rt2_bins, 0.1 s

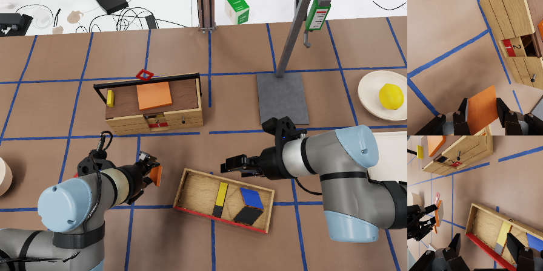R 374 -59 140, 10 68 -72, 3 -73 -68, 72. L 388 156 115, 44 -24 -86, 75 -42 50, 46. Camera 177 -12 798, 42 4 -91, -2 -100 -5

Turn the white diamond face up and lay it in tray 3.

0 129 127 130 133 126 130 49 129 124 130 121 127 127 238
